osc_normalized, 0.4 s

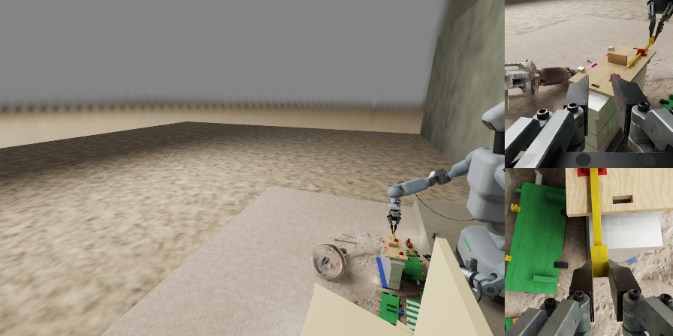R 429 -137 239, -8 48 -87, 99 15 -1, 14. L 288 286 341, 69 -71 -16, -72 -69 -5, 20. Camera 602 1836 1219, 44 -86 -28, -89 -45 0

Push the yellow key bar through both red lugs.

[-0.010, 0.070, 0.000, 0.000, 0.000, 0.000, 1.00, 0.000, 0.000, 0.000, 0.000, 0.000, 0.000, 0.62]
